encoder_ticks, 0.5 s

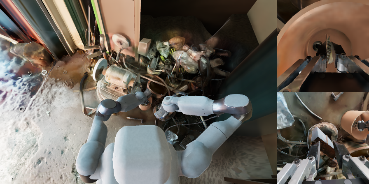R joints 37 40 -103 118 3 -26 -46, 362 -189 282, 13 3 -99, 75 65 12, 27. L joints 4 -91 84 -42 -90 32 -8, 539 -94 55, 26 -22 -94, -71 -70 -3, 10. Camera 10 18 1503, 39 -3 -92, -3 -100 2
2470,2505,880,3389,2077,1752,1523,27,2092,1008,3007,1572,1026,2415,1954,10

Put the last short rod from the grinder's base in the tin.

2470,2505,880,3389,2077,1752,1523,27,2039,1065,2975,1435,985,2456,1876,11
